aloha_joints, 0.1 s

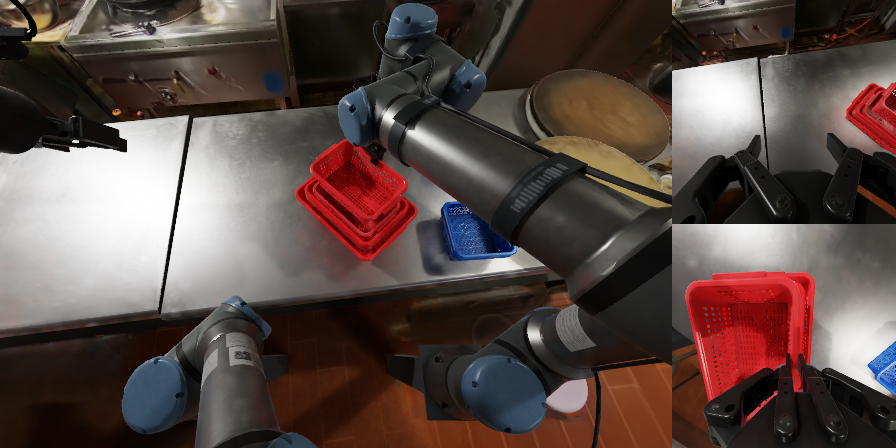R joints -59 -100 -96 -75 96 -14, 520 -121 222, -8 7 -99, 69 -72 -11, 12. L joints -44 -54 -110 -84 71 41, 376 379 437, 48 3 -88, 0 -100 -3, 88. Camera 70 -20 768, 43 1 -90, 0 -100 -1
[-0.774, -0.945, -1.917, -1.460, 1.247, 0.722, 1.00, -1.035, -1.741, -1.683, -1.313, 1.679, -0.252, 0.13]

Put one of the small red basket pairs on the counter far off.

[-0.774, -0.945, -1.917, -1.460, 1.247, 0.722, 1.00, -1.061, -1.787, -1.542, -1.408, 1.678, -0.279, 0.00]
